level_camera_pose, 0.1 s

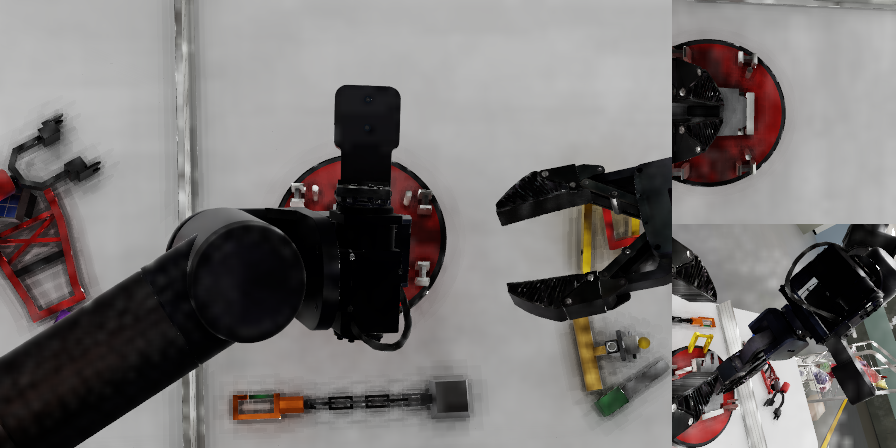R 143 859 200, -94 31 -14, -5 28 96, 65. L 21 959 246, 2 94 35, 100 0 -5, 10. Camera 1071, 0 97 25, 100 0 0
R536715300406531486495528596065 L505740312502594535600500495010

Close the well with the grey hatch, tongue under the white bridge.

L506740313502594535600500495000
